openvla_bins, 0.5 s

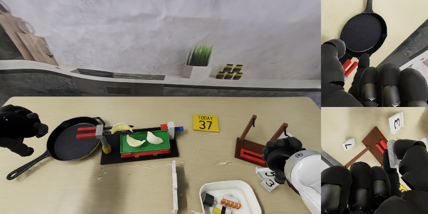R 316 182 477, 14 80 59, -32 60 -74, 6, tips -29 -154 181, -15 -163 178, -26 -129 97, -21 -133 86, 2 -125 79. L -341 96 458, -7 70 71, 0 -71 70, 33, tips -39 128 201, -18 166 196, -20 121 110, -9 124 99, -1 121 84. Camera 615, -1 -70 -72

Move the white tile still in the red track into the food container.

100 148 120 144 78 174 0 128 128 128 128 128 128 128 128 128 128 128 128 128 128 128 128 128 128 128 128 128 86 128 128 128 128 128 128 128 128 128 128 128 128 128 128 128
